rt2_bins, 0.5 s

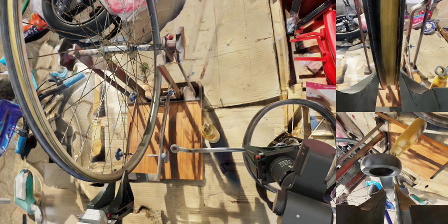R 355 -216 255, 54 35 -77, -81 -5 -59, 12. L 278 105 331, 99 -1 13, -1 -100 -2, 28. Camera 304 -209 958, 20 29 -94, 5 -96 -28

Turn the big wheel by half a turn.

0 166 143 123 127 111 131 255 123 127 190 128 128 128 184
